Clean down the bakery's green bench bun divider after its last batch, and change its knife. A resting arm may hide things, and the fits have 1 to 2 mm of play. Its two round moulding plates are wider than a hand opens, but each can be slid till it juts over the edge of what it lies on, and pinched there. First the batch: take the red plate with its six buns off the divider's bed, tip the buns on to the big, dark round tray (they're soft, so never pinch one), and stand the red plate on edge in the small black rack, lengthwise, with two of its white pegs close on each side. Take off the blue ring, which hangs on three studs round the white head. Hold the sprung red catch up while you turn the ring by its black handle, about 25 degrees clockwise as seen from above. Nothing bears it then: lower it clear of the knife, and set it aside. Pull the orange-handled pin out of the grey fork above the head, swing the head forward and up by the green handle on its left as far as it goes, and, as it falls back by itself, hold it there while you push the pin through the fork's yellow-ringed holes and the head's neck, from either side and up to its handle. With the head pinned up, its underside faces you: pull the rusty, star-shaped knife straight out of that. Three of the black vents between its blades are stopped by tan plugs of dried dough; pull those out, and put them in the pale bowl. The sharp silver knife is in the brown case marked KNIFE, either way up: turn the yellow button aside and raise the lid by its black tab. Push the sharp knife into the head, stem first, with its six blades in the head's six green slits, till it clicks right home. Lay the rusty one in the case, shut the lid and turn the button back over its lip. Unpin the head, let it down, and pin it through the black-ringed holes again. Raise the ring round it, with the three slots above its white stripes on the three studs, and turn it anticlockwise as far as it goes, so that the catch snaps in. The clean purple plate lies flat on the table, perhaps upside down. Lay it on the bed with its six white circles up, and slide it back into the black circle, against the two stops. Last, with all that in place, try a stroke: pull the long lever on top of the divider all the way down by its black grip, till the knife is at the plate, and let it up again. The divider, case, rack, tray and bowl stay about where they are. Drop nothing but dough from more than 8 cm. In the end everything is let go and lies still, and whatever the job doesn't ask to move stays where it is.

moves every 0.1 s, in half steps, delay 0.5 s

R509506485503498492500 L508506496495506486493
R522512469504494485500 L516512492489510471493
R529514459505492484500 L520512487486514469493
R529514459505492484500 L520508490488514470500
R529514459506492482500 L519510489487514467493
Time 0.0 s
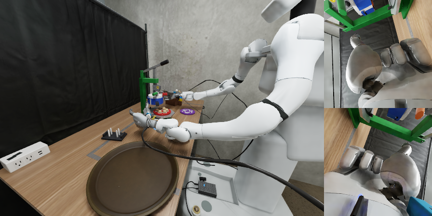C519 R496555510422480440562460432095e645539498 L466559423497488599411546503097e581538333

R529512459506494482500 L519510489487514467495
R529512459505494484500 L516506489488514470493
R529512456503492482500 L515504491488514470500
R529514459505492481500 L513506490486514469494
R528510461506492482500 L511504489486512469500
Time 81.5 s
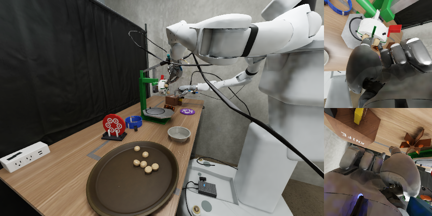C519 R538568531439579501560548436021e684522508 L511524452431564534545500589016e540483331

R532488534518514506500
R536486545524518508500
R529498535516514505500
R507528520506508499510e488510499
R493540520503504500510e477516500
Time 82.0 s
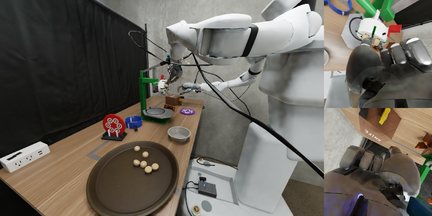C519 R547560540435572525548563439021e689522504 L511524452431564534545500589016e540483331

R488540519503502500505
R491530515
R493526510501502498521
R494522508500502500521
R492522507500500500512
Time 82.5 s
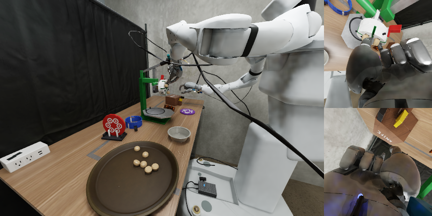C519 R551560548435565540539573444029e689525502 L511524452431564534545500589016e540483331

R494518508
R495518506
R495518506
R494518505
R496512505
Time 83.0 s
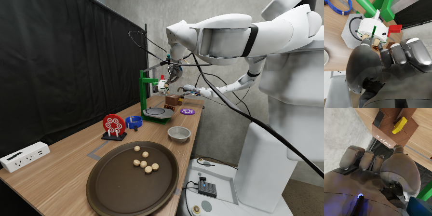C519 R549566550435564541538574445049e685528501 L511524452431564534545500589016e540483331

R499508502
R502504501
R502504501
R502504501
R502504501
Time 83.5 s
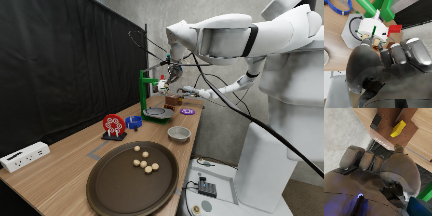C519 R547569552435564541538574445050e683529501 L511524452431564534545500589016e540483331

R502504501
R502504501
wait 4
L507500500496500495490
L513500500493500490490
L511502499495502491490
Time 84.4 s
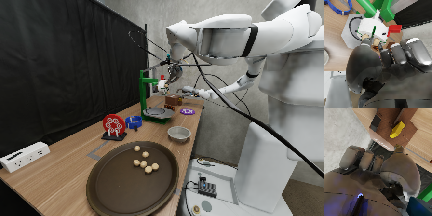C519 R547569552435564541538574445050e683529501 L511524452432564534545500589016e540483331

L514500498
L518502496
L518502496
L519500495
L520500493
L516500495
L508500493e503490490
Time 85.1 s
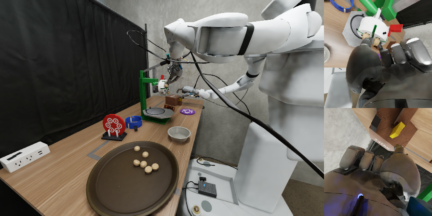C519 R547569552435564541538574445050e683529501 L512524451434568532544501590016e539482333

L506498492e504488485
L505498491
L505498491
L508498493
L505498494
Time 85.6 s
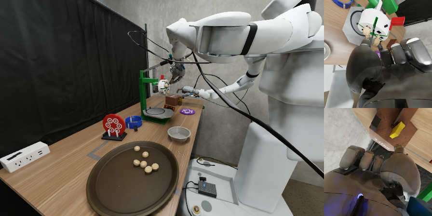C519 R547569552435564541538574445050e683529501 L516524450436569533545500589016e540481331

L501498496
L497498498
L497498498
L497498498
L496498499
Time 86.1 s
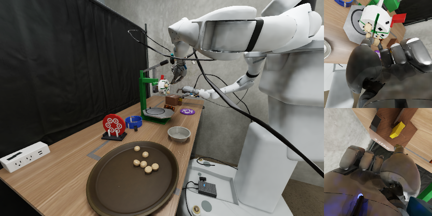C519 R547569552435564541538574445050e683529501 L519524449435569533545500589016e541480329

L496498499
L496498499
L497498498
L497498498
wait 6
R504510501 L503516477497498498490
R508520503 L507534452495494494490
R510526503 L507544442493492492490
R509520505 L507544442492492494490
R510514507 L508544441492494494490
R510512507 L508542443493494492490
R511508506 L508542443493492492490
R511504506 L510542442493492492490
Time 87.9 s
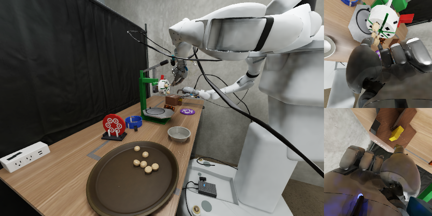C519 R549572552435564541538574445050e683530500 L519529441436572528542501591016e544481323

R512504507 L511544443493494492490
R514504505 L510544442493494492490
R514506505 L510544442492492494490
R512504507 L508544443492492494490
R511502509 L511544443493494492490
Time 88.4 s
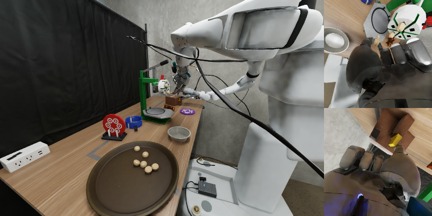C519 R550575553435564541538574445050e683530500 L521538428439576521537505593016e549481315

R513502510 L511546440493494492490e532506472
R511504511 L510544442493492492490e532506474
R509504512 L511546443493492492490
R509502512 L511548443493494492490
R509502512 L510544447493494492490
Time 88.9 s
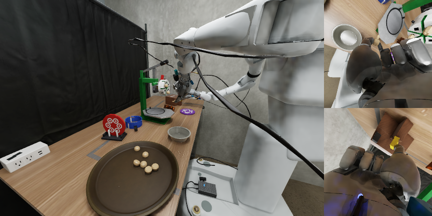C519 R552575554435564541538574445050e685529500 L522548414442580512532508594016e556481307

R508502516 L509554459495494494490
R508502519 L506564466495496496490
R508502519 L510552477
R506498512 L509548489
R502496504 L502546497
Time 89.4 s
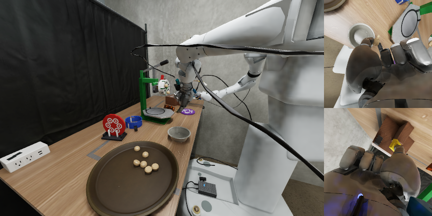C519 R554576555435564541538574445050e685529500 L524559400446584504527512596016e563481301

R502496501 L507548498
L507530500e503526502
R505496496 L506524502e503528502
R508494493 L502522504
R508492493 L503522502
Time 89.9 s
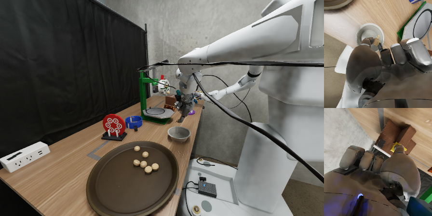C519 R555577558436564541538574444050e686528500 L525571394447585501525515596016e566482299

R506492495 L502518504
R505492496 L502518504
R504492495 L503518502
R505492494 L503518502
R505494494 L503516502
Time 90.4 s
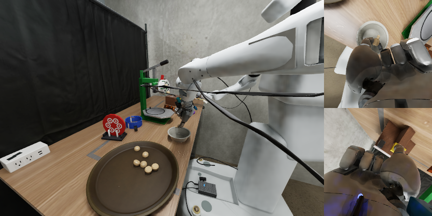C519 R556577557436565541538574444050e687528500 L525579393448585501525515596016e566487300

R502496497 L503510502
R500494500 L503504502e503514502
R500494500 L502502504e503512502
R500494500
R498496499
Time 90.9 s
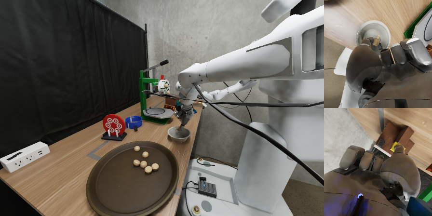C519 R558576556436565541538574444050e688527500 L525582393448585501525515596016e566489300

R498496499
hold
hold
hold
hold
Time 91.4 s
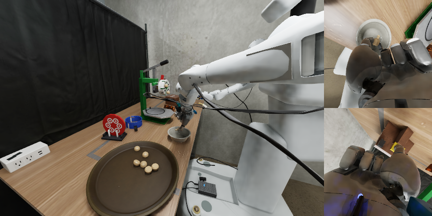C519 R558576556436564541538574444050e688527499 L526583394448585501525514596016e567491300

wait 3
R519506517507498510500 L500500500500498500520
R539514538514496524500 L500500500500498500520
R537530554511500519500 L500498500500500500515
R520530556509504512500
R495512542505502506500 L499468502
R485510529 L499438504
R480504523e475514496 L491420505e503478492
R488504516e485514491 L490446503e504492495
R495494514 L491452518505504506500
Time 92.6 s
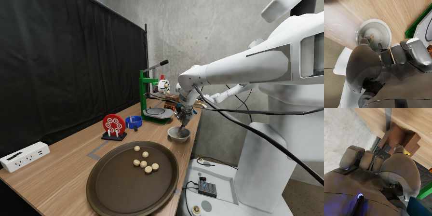C519 R563577562427552545530583452050e686530498 L526584394448586500524514596030e567491300

R496484512 L498446536508506506500
R493476510 L496434545508508509500
R497482508 L493454532505506506500
R497478508 L494456534505506506500e491520511
R497472508 L494448541507506508500e488524516
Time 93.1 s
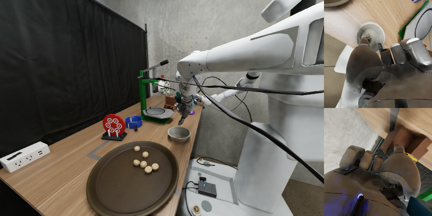C519 R560579568426550545528584453050e681533498 L525571395448585501524514596030e567488300

R495460509e511496499 L491438551510508510500
R497472508e508500496 L493458535507506508500
R493460512 L493442548508508509500
R485444516 L492422562511510511500
R474428523 L489402580516512515500
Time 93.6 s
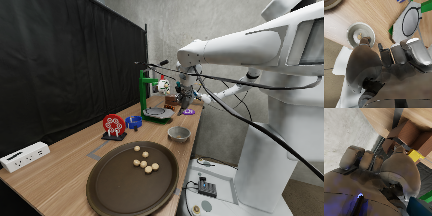C519 R559574569427550545528584453050e682532498 L524560403444582508529511595030e564489302

R471426528 L487402579513512515500
R472442526 L490414568512512514500
R472450526 L490428555509510512500
R473460525 L491438548508508509500
R482472517 L494458534505506506500e482474514
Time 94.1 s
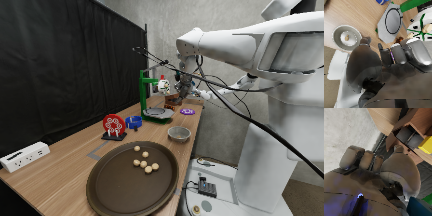C519 R556564572427551545529583453050e683530500 L523545416439577518535506594030e559491307

R477470520 L488468539505504506500e479474517
R468468528 L478468549507504508500
R470468530 L482470549506506505500
R464470533 L474496543
R455474541 L462522539
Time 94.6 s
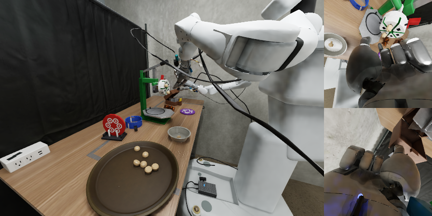C519 R550553577427550546528584453050e681527505 L521527430434569530542501591030e551491317

R447472550 L467528530e484496523
R444474550 L477522520e490486513
R444484550 L476516512
R444490550 L477520507
R453496542 L490512507500500500494
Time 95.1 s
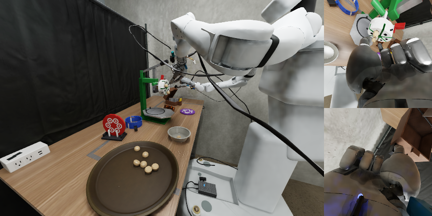C519 R543546584427550546528584453050e674526509 L514523441431564534545500589030e545489323

R462500533 L498506503500500500494
R488504509 L500502503500500500473
R511504489 L500500503500500500475e500488493
R534504468 L502500504503500500487e500486493
R542504465 L502500501502500501487
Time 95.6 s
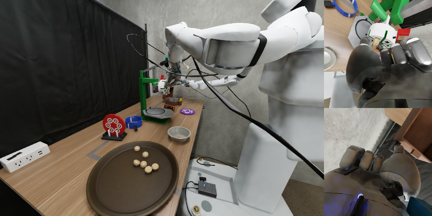C519 R529542597427550546528584453050e660525514 L508528445432565534545501589029e543488327

R535504471 L502500501500500500487
R518504486
R505502496
L509500502498500493490
L516500499494500488490
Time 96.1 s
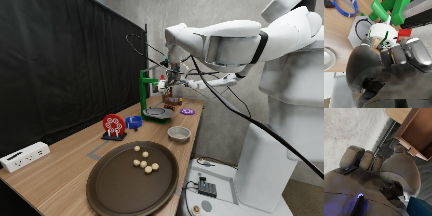C519 R530542595426550546528584453050e659525514 L508529445432565534545500589016e543487327

L524500496496502492490
L526500492
L524500496e504486485
L521500496e504484485
L512498491
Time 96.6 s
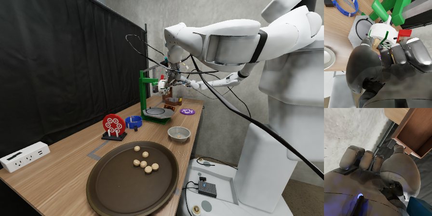C519 R534542592426550546528584453050e664525513 L508529444433567533544500590016e543487327

L511498489
L512498491
L512498491
L510498493
L504498495
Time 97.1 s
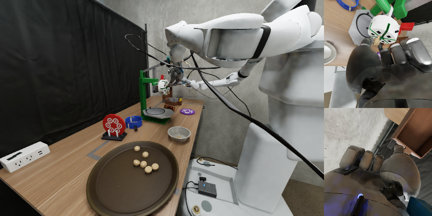C519 R534542592426550546528584453050e664525513 L513529443435569533545500589016e543484326

hold
hold
hold
R509510489492498494500 L504518475497496498490
R517518478483496487500 L511536453493492492490
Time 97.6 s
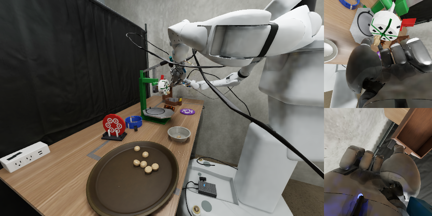C519 R534542592426550546528584453050e665525513 L516528441435569533545500589016e544484323

R524518473482496484500 L511546443492492491490
R522516471484496485500 L511546443490492493490
R523520470483496487500 L514548443490492493490
R524518473484496485500 L513546444492492494490
R520520475482494484500 L514548443492492491490
R517520475482494484500 L517548442492492491490
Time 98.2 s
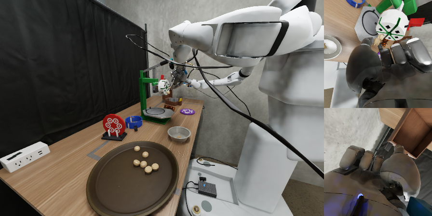C519 R536545589429558540533578447050e668523513 L517532436436572529542501591016e547484319

R516520479484496485500 L514546445492492491490
R512524481484496485500 L516546444492492491490
R508526483481494485500 L516548444492490491490
R507526485483494487500 L516548444492490491490
R505530494484496485500 L516550444492492491490
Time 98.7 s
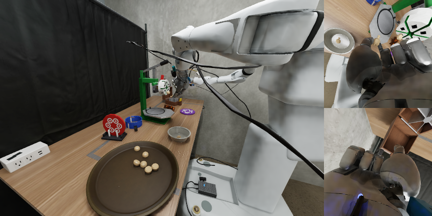C519 R541550583437573527545563436050e676518515 L520543422439577519536505593016e553484311

R501536498481496483500 L516550444492492491490e526508480
R497534500482496484500 L515548448490492493490e523510483
R493538502482496484493 L510556457492494494490
R490548500479496481493 L507566465494496495490
R490536503484496485500 L508552476496496495490
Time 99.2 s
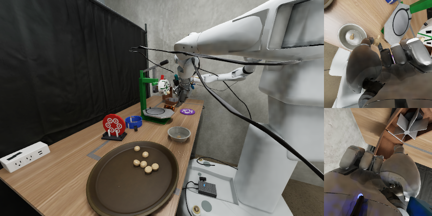C519 R543557578447584511555545430050e677514517 L523554408444582509529510595016e559483304

R490532503485496486492 L510548487
R490536503484496485492 L502546494
R492536504484498485500 L505548496
R492520504490500493500 L507530500e505526504
R494506501 L506524502e506526502
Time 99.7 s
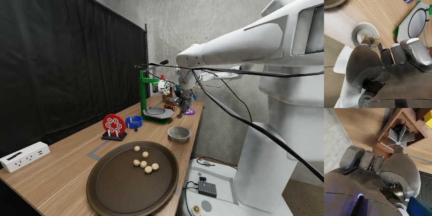C519 R542567577460591494563523426046e669512521 L525567398447585501525514596016e564485301

R498504499 L502522501
L502524501
L502518501
L503518502
L503518502
